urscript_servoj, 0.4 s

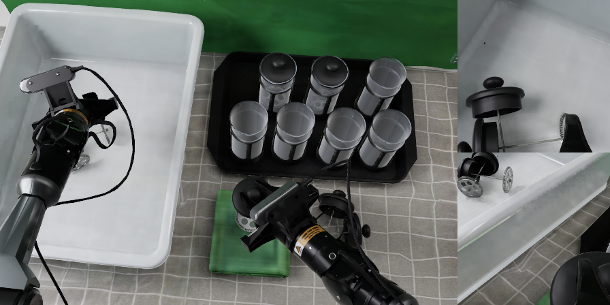R joints 42 85 -45 0 -12 -1, 320 4 189, 67 62 -41, 68 -73 0, 26. L joints -2 97 -73 24 29 -42, 470 327 172, 67 18 -72, 37 -92 10, 31. Camera 14 21 1014, 42 3 -91, 8 -100 0
servoj([0.7402, 1.4888, -0.7925, 0.0054, -0.2176, -0.0113]) # right
rq_move(189) # right
servoj([-0.0381, 1.6899, -1.2795, 0.4177, 0.5124, -0.7383]) # left
rq_move(176) # left

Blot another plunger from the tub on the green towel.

rq_move(254) # right
servoj([0.0078, 1.7373, -1.3568, 0.2971, 0.6308, -0.9444]) # left
rq_move(174) # left
